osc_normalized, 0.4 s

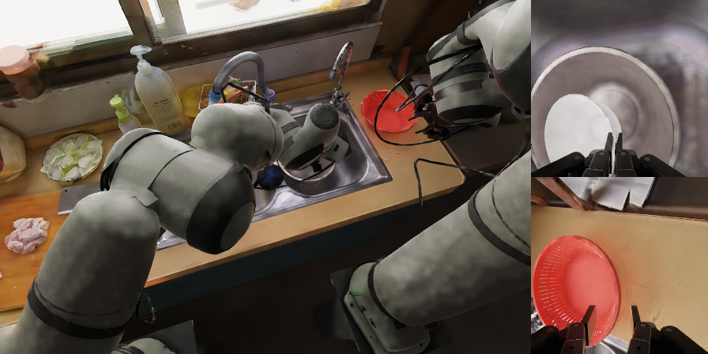R 395 -601 278, 41 -2 -91, -90 -18 -40, 41. L 454 -300 121, 21 -14 -97, -98 4 -22, 4. Camera 2 3 978, 45 -14 -88, -29 -96 0

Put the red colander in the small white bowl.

[0.057, -0.014, -0.143, -0.001, -0.005, 0.014, 0.09, 0.010, -0.011, -0.244, 0.000, 0.000, 0.000, 1.00]
